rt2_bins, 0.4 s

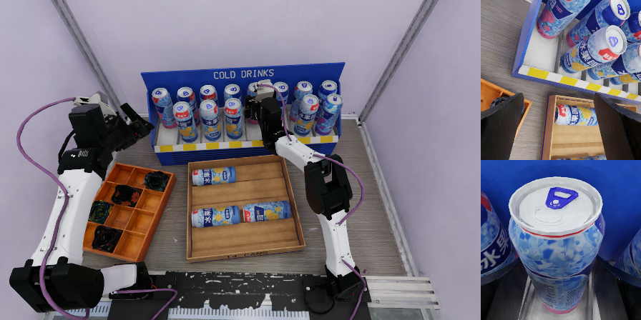R 629 -61 218, 97 23 -6, 23 -97 1, 65. L 398 310 318, 90 -2 -44, 20 -87 45, 79. Camera -95 -21 892, 56 2 -83, 1 -100 -2

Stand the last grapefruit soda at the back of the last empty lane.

0 125 128 105 122 142 128 30 128 128 128 128 128 128 30
